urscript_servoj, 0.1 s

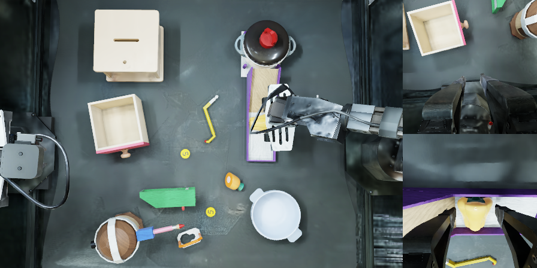R joints -17 4 38 1 47 162, 81 -174 29, -1 0 -100, -100 -3 1, 48. L joints -5 -48 36 1 82 -5, -9 296 251, 0 -34 -94, -100 1 0, 19. Camera -3 1 854, 6 -1 -100, 0 -100 1
servoj([-0.2904, 0.0757, 0.6610, 0.0132, 0.8232, 2.8303]) # right
rq_move(51) # right
servoj([-0.0872, -0.8357, 0.6316, 0.0204, 1.4378, -0.0893]) # left
rq_move(176) # left

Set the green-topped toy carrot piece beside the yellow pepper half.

servoj([-0.2837, -0.0182, 0.6059, 0.0109, 0.9595, 2.8360]) # right
rq_move(53) # right
rq_move(177) # left
